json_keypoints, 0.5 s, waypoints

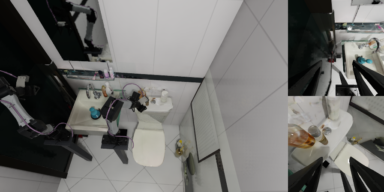R 314 -435 163, 35 -50 -79, -79 -61 3, 61. L 217 324 494, 74 0 -67, 0 -100 0, 72. Camera -338 -482 1302, 56 4 -83, 7 -100 0
{"right": {"points": [271.7, -374.5, 258.0, 346.4, -410.2, 162.0, 281.9, -459.8, 164.8]}, "left": {"points": [127.9, 324.5, 574.4, 217.1, 278.4, 494.2, 216.9, 370.4, 493.8]}}

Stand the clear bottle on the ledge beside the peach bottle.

{"right": {"points": [256.6, -371.9, 243.1, 366.4, -396.3, 184.5, 320.6, -464.6, 184.9]}, "left": {"points": [127.5, 322.7, 574.1, 217.2, 277.9, 493.9, 216.4, 369.2, 494.0]}}
